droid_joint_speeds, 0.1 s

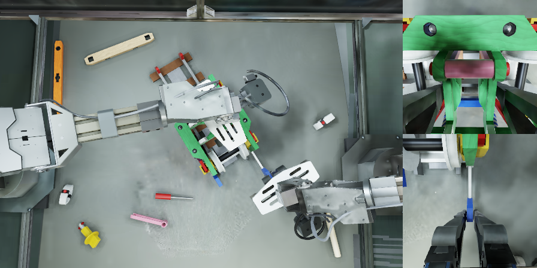R joints 9 -4 42 -12 49 -105, -9 -174 55, 14 8 -99, 53 -85 1, 9. L joints 14 35 -28 0 82 -20, 112 -32 102, 1 0 -100, -85 -53 -1, 53. Camera -4 0 845, 13 -1 -99, 1 -100 1

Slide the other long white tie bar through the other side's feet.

[-0.06, 0.02, -0.02, 0.00, 0.00, -0.07, 0.90, 0.00, 0.00, 0.00, -0.01, 0.00, 0.00, 0.31]
